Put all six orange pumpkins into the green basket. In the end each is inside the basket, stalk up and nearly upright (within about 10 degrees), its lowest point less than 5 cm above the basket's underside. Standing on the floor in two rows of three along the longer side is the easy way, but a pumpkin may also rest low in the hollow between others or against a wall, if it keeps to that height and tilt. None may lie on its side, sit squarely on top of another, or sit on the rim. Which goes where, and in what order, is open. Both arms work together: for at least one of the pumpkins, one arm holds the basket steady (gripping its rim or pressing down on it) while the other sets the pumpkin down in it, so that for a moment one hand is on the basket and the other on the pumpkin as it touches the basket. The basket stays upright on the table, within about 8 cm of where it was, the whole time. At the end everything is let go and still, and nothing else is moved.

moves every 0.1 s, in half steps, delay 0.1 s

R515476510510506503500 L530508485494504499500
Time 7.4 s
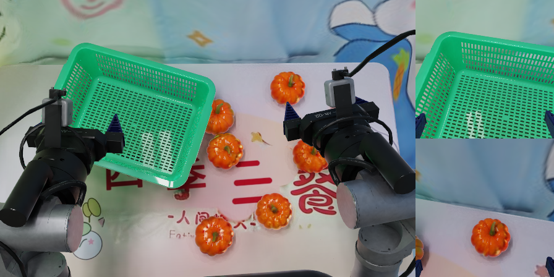C575 R551697325482559579597500523103e570693222 L443697316505558581600500494104e442694210

R532452521518512504500 L557518472490508501500
R551426531528520505500e536494498 L591526459484512500500e491500493
R559410538534522505500e546494499 L606534448480516500500e482498498
R559408536534522501500 L612534447480522502500
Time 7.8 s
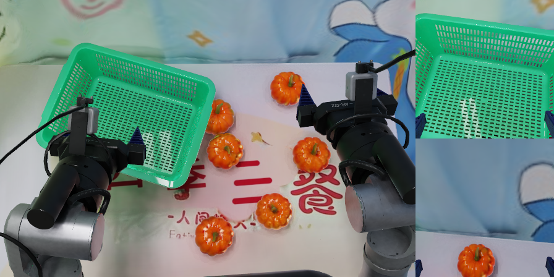C575 R560683332490543590599500511103e573692222 L459703308511567574599499486104e442694210

R561406536536524502500 L612534449480522502500
R559404538536522502500e523494510 L614534449480524502500e498498522
R561408536534522499500e535490516 L614538447480528502500e487494531
R547426531528516497500 L610540449481532506500
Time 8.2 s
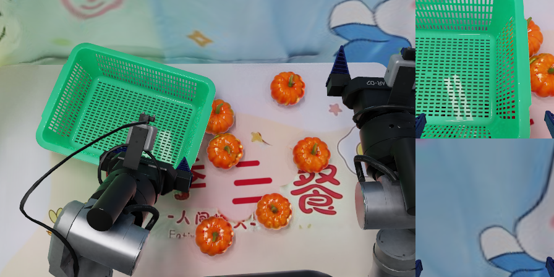C575 R574664339507518598600500493103e577691223 L482710297521577560595497470104e444694214

R534444523520512498500 L610542449479532506500
R521472512510508499500e525492511 L610542449479536508500e513492550
R504492504e536490504 L610544449481538508500e508486559
R498504502 L605546452483540512500
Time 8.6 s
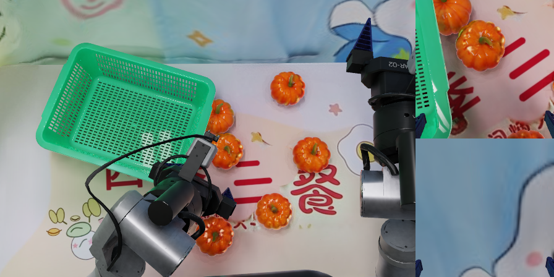C575 R578656342513509599599500487103e580690226 L502718288530585544587495450104e447693221

L607546452481542512500
L603546454483544512500e540476564
Re524492500 L597546455484544515500e537470568
Re528490499 L578540466489538513500
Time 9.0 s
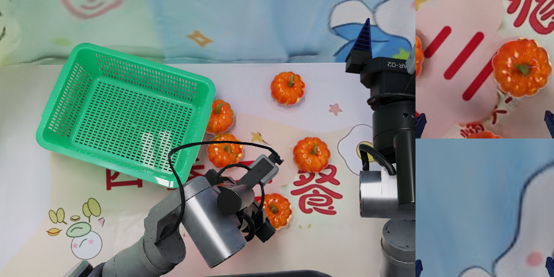C575 R578656343512509599599500488103e582689225 L526729276532593520565494424104e454688233

Re512496499 L540520482493520507500e519480536
Re504498500 L506506497e491484529
L523512494497512506500
L525512490498512504500
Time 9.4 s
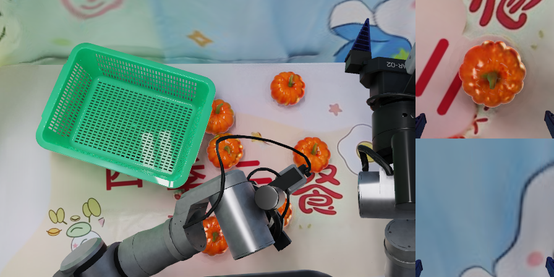C575 R578657343512509599599499488103e584689225 L533732274530595512556493418104e458685240

L513504493e503492510
Le493496509
hold
hold
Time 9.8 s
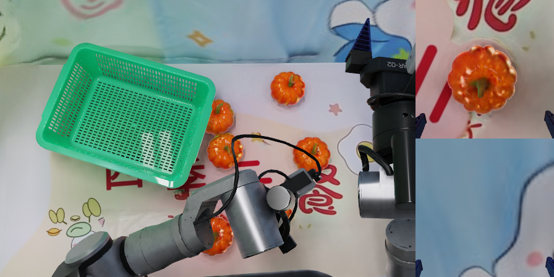C575 R578657343512509599599500488103e585689225 L534733273530595511554493416104e459683242

hold
L506526505502500498500
L511550507
L508556505502498500500
L508548503502498498500e482492516
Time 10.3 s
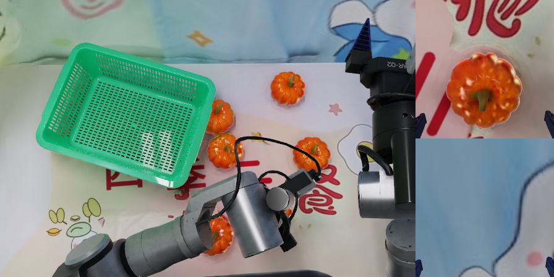C575 R578657343512509599599500488103e585688225 L536740275531594514555494417104e459684241

L508540501502500498500e480486524
L501534508506502501500
L506526503
L504524500502500498500
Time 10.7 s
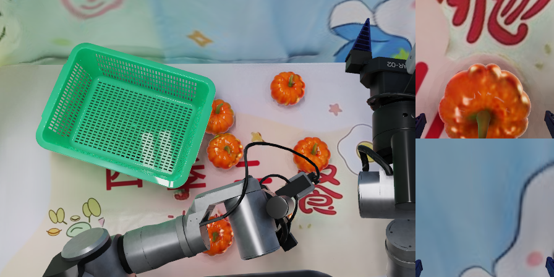C575 R578657343512509599599500488103e585688225 L538747275533593516555495416104e457682244

L504520500e490488517
L502518498e489484525
L497508506502500500466
L500502500500500500466
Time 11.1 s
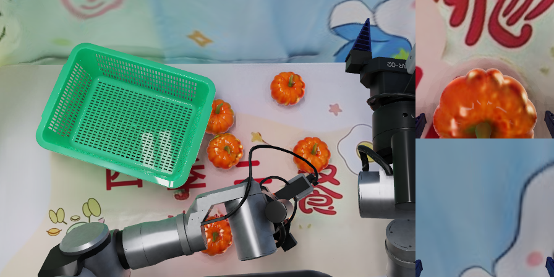C575 R578657343512509599599500488103e585688225 L539750275534593516555495416091e456681245

L500500500500500500479
L500500500500500500488
L500500500500500500488
L500500500500500500488
L483478510500496500490
L466454521502492498490
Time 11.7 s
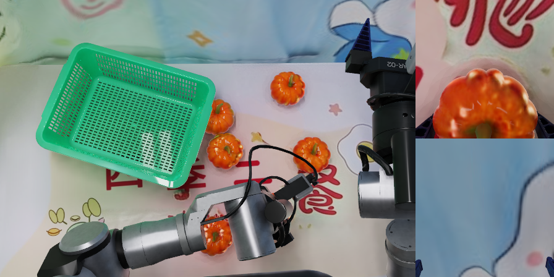C575 R578657343512509599599500488103e585688225 L537749275533593516555495417082e453680246

L442430536504484496490
L426418539502480496490e431474525
L413416542502474496490e428472521
L411416545504472498490
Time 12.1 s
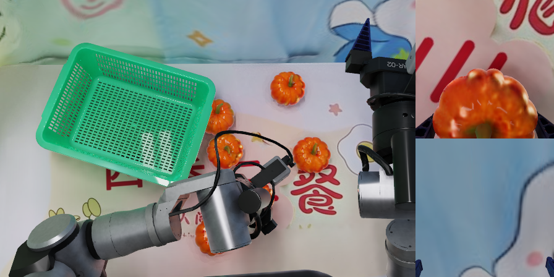C575 R578657343512509599599500488103e585688225 L522734283532592523567495426082e442677249

L409422541502470498490
L405426543502470496490
L397438544502472498490
L393448546502472500490
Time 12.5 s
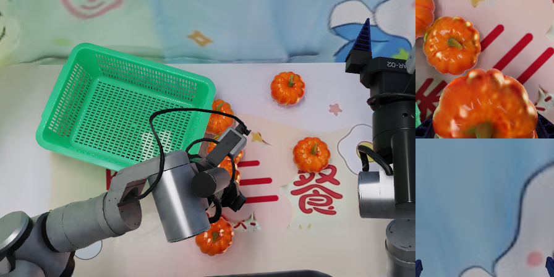C575 R578657343512509599599500488103e585688225 L502719292527591530581495442082e428672249

L389464549500474500490e422458492
L384478551500476500490e421454486
L382492557500480502490
L384506553498482502490
